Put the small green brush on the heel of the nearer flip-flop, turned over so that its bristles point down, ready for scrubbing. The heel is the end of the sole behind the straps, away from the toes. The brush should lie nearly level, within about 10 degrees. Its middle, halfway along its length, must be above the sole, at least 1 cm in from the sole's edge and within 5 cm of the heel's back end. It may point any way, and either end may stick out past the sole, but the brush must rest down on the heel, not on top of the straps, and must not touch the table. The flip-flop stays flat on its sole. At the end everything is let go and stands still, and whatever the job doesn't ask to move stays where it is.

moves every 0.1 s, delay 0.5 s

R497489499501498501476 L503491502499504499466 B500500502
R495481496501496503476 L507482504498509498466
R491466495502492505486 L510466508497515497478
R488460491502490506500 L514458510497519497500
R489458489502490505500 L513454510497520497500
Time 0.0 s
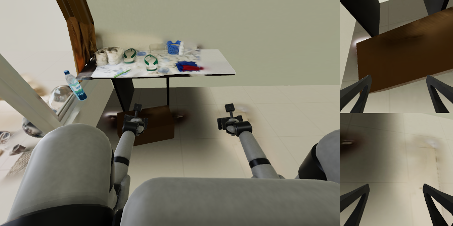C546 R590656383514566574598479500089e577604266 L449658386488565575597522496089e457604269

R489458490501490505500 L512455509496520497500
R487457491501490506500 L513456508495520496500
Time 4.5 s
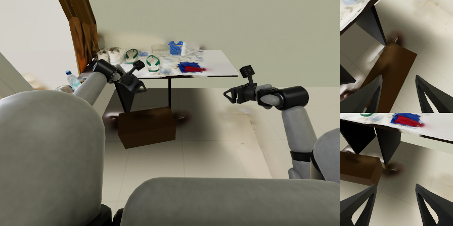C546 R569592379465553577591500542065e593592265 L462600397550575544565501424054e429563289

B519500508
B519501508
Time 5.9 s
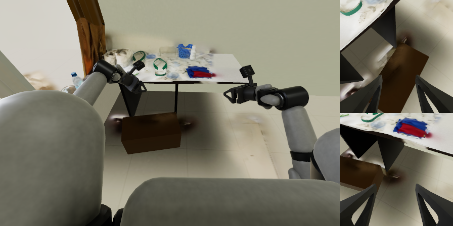C546 R570597375465553577591500541065e593598261 L462606394550575544565501424054e429569286

B519502508
B519501509
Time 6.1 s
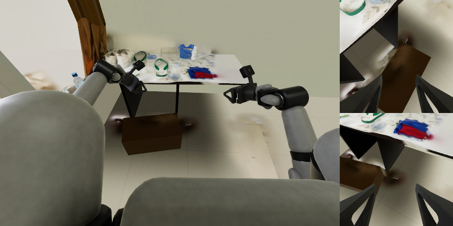C546 R572596377465553577591500541065e595597263 L465605396550575544565501424054e430568288

B519501509
B520501508
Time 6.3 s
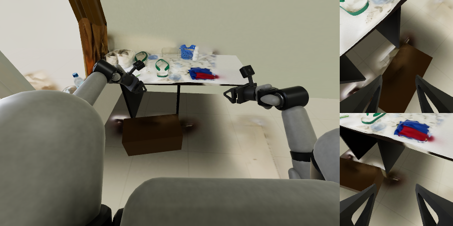C546 R570592379466553578591500541065e593592264 L463600398550575543564501424054e428563290

B520501508
B520501508
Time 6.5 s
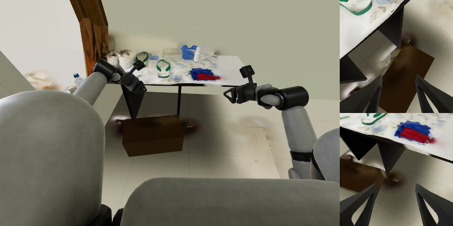C546 R571597377466553578592500540065e592598262 L464606397551575543564501423054e428569289

B519501508
B519501509
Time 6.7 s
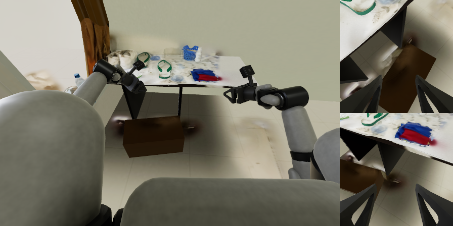C547 R572594374465553577591500541065e595595259 L464603393550575544565501424054e430566285

B519501508
B519501508
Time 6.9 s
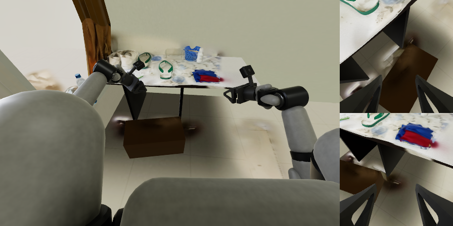C546 R572595378465553578591500541065e595596263 L465604397550575543564501424054e430567289

B520502508
B520502508
